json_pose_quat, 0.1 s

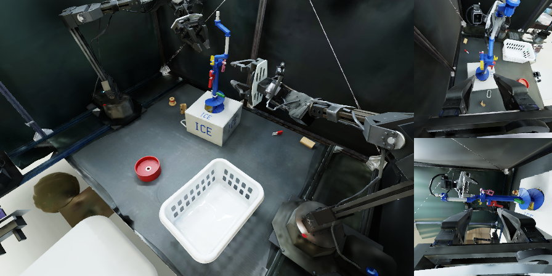R 197 -41 312, 20 98 -3, 7 -4 -100, 60. L 234 119 346, -5 -78 -62, -99 -5 13, 46. Camera -345 -354 654, 54 42 -73, 62 -79 0
{"right": {"position": [0.197, -0.041, 0.312], "rotation": [0.691, -0.715, 0.045, -0.098], "gripper": 0.060}, "left": {"position": [0.234, 0.119, 0.346], "rotation": [0.341, 0.671, -0.600, 0.270], "gripper": 0.046}}

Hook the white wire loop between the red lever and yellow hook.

{"right": {"position": [0.187, -0.045, 0.300], "rotation": [0.684, -0.720, -0.042, -0.111], "gripper": 0.061}, "left": {"position": [0.222, 0.131, 0.336], "rotation": [0.354, 0.728, -0.538, 0.236]}}
